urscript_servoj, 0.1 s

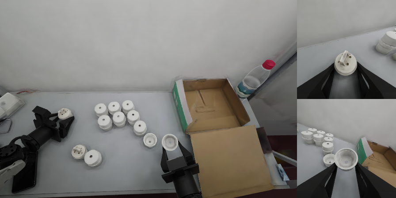R joints 28 -41 24 118 -13 -4 -25, 415 -194 90, 95 17 -24, 24 -94 26, 46. L joints 5 49 -43 -96 46 2 -11, 561 213 14, 84 -34 -42, -38 -93 0, 56. Camera 291 -103 565, 54 -4 -84, -3 -100 3
servoj([0.4805, -0.7082, 0.4106, 2.0639, -0.2248, -0.0731, -0.4389]) # right
rq_move(124) # right
servoj([0.0899, 0.8470, -0.7561, -1.6687, 0.8012, 0.0296, -0.2004]) # left
rq_move(98) # left

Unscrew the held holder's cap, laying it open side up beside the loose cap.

servoj([0.4669, -0.6496, 0.4006, 2.0282, -0.3562, -0.1249, -0.4031]) # right
rq_move(250) # right
servoj([0.0768, 0.8570, -0.7475, -1.6818, 0.7988, 0.0310, -0.2026]) # left
rq_move(78) # left
